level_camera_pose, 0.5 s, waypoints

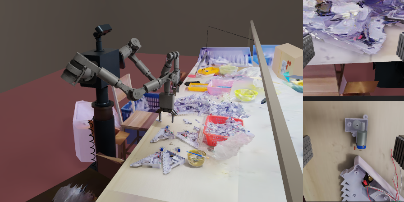R 102 796 1777, 0 100 0, 93 0 -38, 81. L 199 735 2176, 2 100 1, -34 2 -94, 81. Camera 848, 0 34 94, 100 0 0
R525699694500600500593500462081 L550684794502600501466502406081

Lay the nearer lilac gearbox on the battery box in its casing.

R528702691500600500593500462035
